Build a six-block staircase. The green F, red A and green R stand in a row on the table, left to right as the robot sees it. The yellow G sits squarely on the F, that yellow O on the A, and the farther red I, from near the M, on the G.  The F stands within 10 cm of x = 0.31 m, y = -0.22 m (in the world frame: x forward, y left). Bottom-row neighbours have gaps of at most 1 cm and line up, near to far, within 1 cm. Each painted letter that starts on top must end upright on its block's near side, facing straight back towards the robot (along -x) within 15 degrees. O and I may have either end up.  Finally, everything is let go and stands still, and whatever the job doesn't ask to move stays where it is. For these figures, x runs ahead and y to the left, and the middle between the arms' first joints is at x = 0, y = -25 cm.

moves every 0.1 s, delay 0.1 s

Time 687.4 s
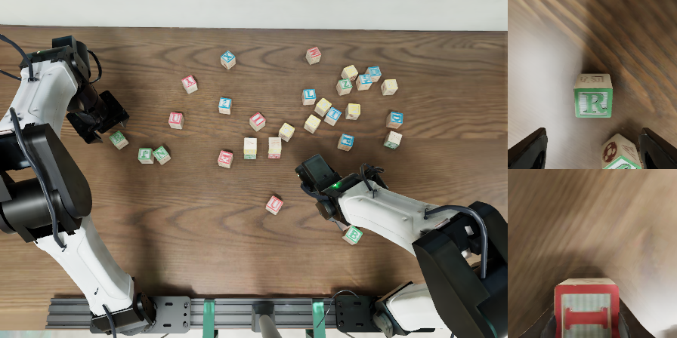C571 R563694291541588525550501414029 L422679330498600499577502564058

R503500498
R503500498
R503500498
R503500498
R503500499
R503500499
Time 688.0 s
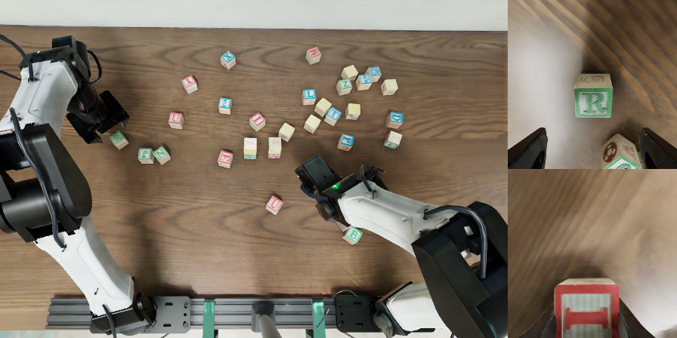C571 R563694291542587525550501413029 L422679330498600499577502564058

R502499499
hold
hold
R501500500500500499515
R501499500500500499515
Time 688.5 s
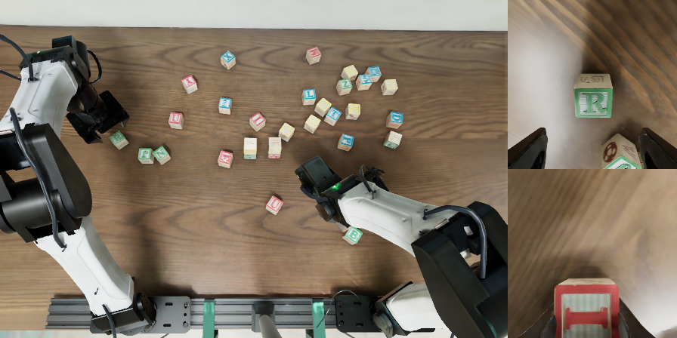C571 R563694291542587525550501413031 L422679330498600499577502564058

R501499500500500499511
hold
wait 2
R500497502500498502505
R500495504500497505505
